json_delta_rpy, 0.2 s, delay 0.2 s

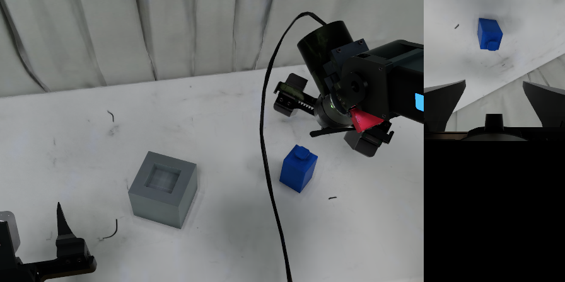R 386 -167 198, 48 -10 -87, 54 82 21, 84. L 245 254 260, 100 1 -9, -1 100 0, 84. Camera -63 70 783, 60 -9 -80, -14 -99 0

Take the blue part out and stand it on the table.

{"right": {"position": {"x": 5.2, "y": 9.8, "z": -22.9}, "rotation": {"roll": -1.6, "pitch": 2.8, "yaw": -2.4}}}
